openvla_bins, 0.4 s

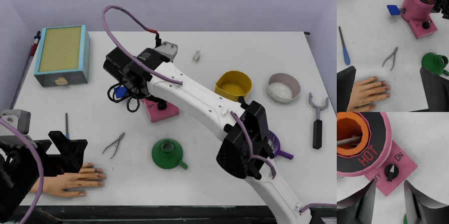R -25 -62 735, 28 -19 94, 92 35 -20, 38. L -238 69 553, 18 -62 76, 96 -5 -27, 93. Camera 727, 1 -51 -86

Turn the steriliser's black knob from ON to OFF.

128 133 139 129 127 128 105 128 128 128 128 128 128 255
